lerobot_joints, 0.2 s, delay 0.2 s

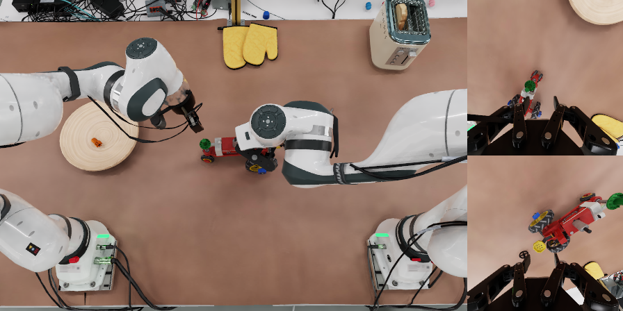R joints 47 1 16 -132 -29 131 -64, 296 -99 203, 33 -13 -94, 52 85 7, 60. L joints -33 -4 -13 -138 -14 142 -149, 352 142 210, 0 -20 -98, 91 40 -8, 60. Camera -84 15 1045, 36 1 -93, -1 -100 -1
{"right_j1.pos": 46.9, "right_j2.pos": 0.8, "right_j3.pos": 15.7, "right_j4.pos": -131.7, "right_j5.pos": -29.1, "right_j6.pos": 130.5, "right_j7.pos": -64.4, "right_grip.pos": 67, "left_j1.pos": -32.6, "left_j2.pos": -4.3, "left_j3.pos": -13.0, "left_j4.pos": -138.0, "left_j5.pos": -13.9, "left_j6.pos": 141.7, "left_j7.pos": -149.0, "left_grip.pos": 67}

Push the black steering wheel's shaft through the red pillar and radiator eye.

{"right_j1.pos": 42.7, "right_j2.pos": 1.0, "right_j3.pos": 10.9, "right_j4.pos": -129.7, "right_j5.pos": -16.9, "right_j6.pos": 125.3, "right_j7.pos": -31.0, "right_grip.pos": 67, "left_j1.pos": -32.7, "left_j2.pos": -4.3, "left_j3.pos": -13.0, "left_j4.pos": -137.7, "left_j5.pos": -14.8, "left_j6.pos": 142.8, "left_j7.pos": -148.3, "left_grip.pos": 67}
